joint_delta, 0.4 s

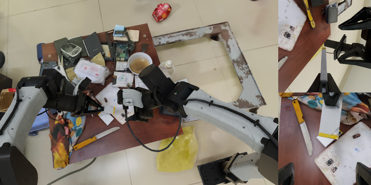R joints 34 101 68 -24 -34 -36, 301 7 134, 7 72 -69, 99 -14 -5, 73. L joints -10 121 92 -76 60 14, 326 105 140, -28 -83 -48, -9 -47 88, 6. Camera 146 12 768, 31 -9 -95, -25 -97 1

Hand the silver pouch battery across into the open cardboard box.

R516683773270525259518 L601462577464291552494
